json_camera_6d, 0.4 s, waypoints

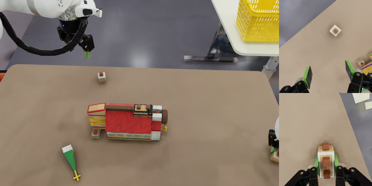R 488 206 804, 0 63 78, 89 36 -28, 32. L -233 -156 890, -1 63 78, 87 39 -30, 76. Camera 778, 0 -62 -78
{"right": {"position": [0.488, 0.206, 0.804], "rotation": [0.459, -0.692, 0.557, 0.889, 0.359, -0.285], "gripper": 0.032}, "left": {"position": [-0.233, -0.156, 0.890], "rotation": [0.495, -0.676, 0.546, 0.869, 0.389, -0.305], "gripper": 0.076}}

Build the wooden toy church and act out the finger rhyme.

{"right": {"position": [0.488, 0.198, 0.795], "rotation": [0.460, -0.688, 0.561, 0.888, 0.361, -0.286], "gripper": 0.000}, "left": {"position": [-0.233, -0.155, 0.891], "rotation": [0.495, -0.678, 0.543, 0.869, 0.388, -0.308], "gripper": 0.075}}
